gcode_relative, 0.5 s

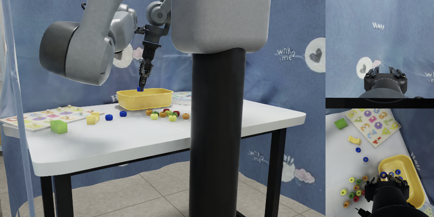R 500 -25 94, 9 21 -97, 96 -27 3, 27. L 476 315 303, 81 57 -8, 58 -82 0, 39. Camera -556 464 268, 85 -48 -22, -49 -87 0

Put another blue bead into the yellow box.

T1 G91 G1 X36.4 Y9.7 Z-43.5 A1.1 B0.9 C2.2 S8.0
T2 G91 G1 X0.0 Y0.0 Z0.0 A0.0 B0.0 C0.0 S39.6
